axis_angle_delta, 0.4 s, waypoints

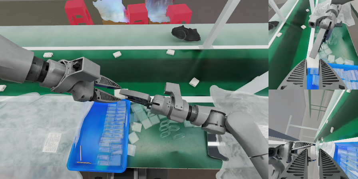R 539 -7 186, 29 96 2, 17 -3 -99, 36. L 538 20 194, 20 -60 -78, -98 -10 -17, 41. Camera 317 -57 585, 52 2 -85, 2 -100 -2

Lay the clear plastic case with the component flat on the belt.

right position: -0.1 -5.1 0.4; rotation: -0.96 -0.24 0.15 0.3; gripper: 3.7
left position: 0.5 -0.2 0.0; rotation: 0.04 0.05 1.00 0.5; gripper: 3.6
